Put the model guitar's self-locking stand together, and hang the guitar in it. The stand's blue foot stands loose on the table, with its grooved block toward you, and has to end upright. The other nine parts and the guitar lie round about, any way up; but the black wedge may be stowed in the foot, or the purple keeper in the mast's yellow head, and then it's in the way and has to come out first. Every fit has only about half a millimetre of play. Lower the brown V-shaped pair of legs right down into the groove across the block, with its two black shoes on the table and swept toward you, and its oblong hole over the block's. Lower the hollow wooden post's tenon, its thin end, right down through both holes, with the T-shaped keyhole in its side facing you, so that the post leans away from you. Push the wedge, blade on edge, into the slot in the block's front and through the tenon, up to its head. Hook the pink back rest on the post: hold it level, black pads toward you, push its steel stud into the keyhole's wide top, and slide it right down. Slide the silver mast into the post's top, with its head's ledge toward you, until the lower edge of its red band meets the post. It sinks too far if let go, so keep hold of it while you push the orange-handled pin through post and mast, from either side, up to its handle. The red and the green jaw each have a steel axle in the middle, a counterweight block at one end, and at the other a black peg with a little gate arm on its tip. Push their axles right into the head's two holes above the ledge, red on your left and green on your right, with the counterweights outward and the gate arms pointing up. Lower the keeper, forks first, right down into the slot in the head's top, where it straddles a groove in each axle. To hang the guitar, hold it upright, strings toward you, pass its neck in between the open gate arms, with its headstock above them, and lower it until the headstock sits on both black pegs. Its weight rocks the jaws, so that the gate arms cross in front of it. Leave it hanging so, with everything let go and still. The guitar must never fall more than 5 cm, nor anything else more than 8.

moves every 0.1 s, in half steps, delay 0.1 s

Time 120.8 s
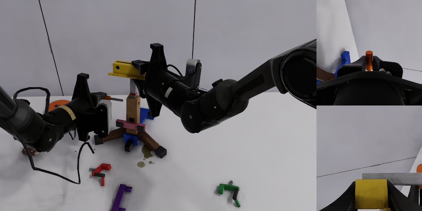C538 R485598415443512582495598482027 L463625418541526587508404526011

R502504496502502500490
R504498498
hold
hold
hold
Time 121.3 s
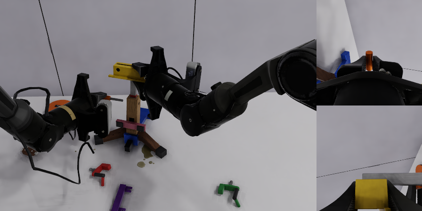C538 R485600415444512582495598482027 L463625418541526587508404526011

hold
R502498498 L506498496
R500500498 L510498495
L512498495
L512500495
L508502494
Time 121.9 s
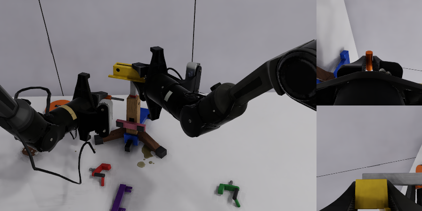C538 R485600415444512582495598483027 L464624418542526587507404525011

L506502496
L506502496
L504502496
L504502496
L504502496
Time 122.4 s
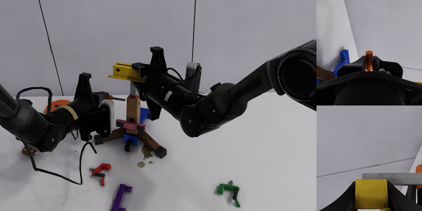C538 R485600415444512582495598483027 L465624418541526587507404525011

hold
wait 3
L500502498
R500502500 L502504498
L506504496
L508502496
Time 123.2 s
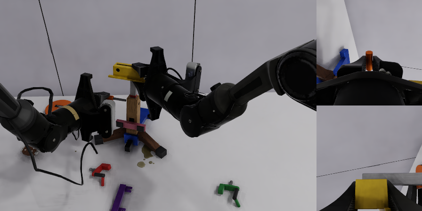C538 R485600415444512582495598483027 L465624417541526587508404525011

L506502498
L506502498
L506502498
L506502498
L504502498
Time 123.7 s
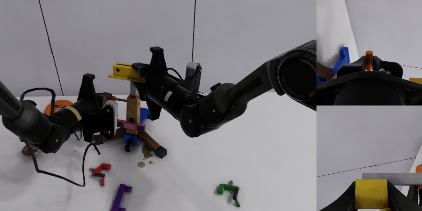C538 R485599415444512582495598483027 L467624417541526587508404525011

hold
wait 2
L504502500
L506504498
L506504498
L504502498
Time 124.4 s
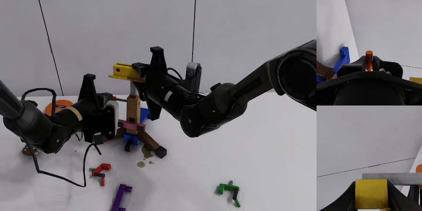C538 R485600415444512582495598483027 L467624417541526587508404525011

L504502498
L504502498
L504502500
L504502500
L504502500
hold
hold
hold
R500502500498498498490
hold
R498502500500500500490
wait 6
R502498502
R504496506502498500490
R502496502
R502496500
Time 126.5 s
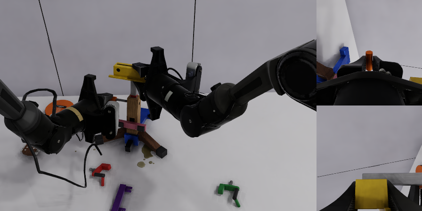C538 R485600415444512582495598483027 L467625417541526587507404525011

R500496498
R500496498 L494500502
R500494502 L492500502
R500496504 L492500502
R502496502 L492498502
R502494502 L492500502
R502494502 L494500502
R502494502 L496500500
R502494502
R502496502
R502496502
R504496502
R502496502
